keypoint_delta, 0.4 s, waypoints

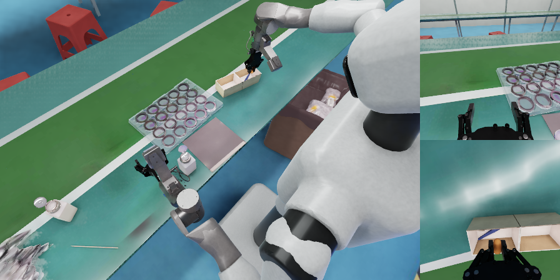R 200 730 853, -5 99 9, -89 -1 -46, 14. L -211 680 360, -59 28 76, 79 -1 62, 70. Camera 821, 0 85 53, 100 0 0

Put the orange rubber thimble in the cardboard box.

R502539512493499497507500505
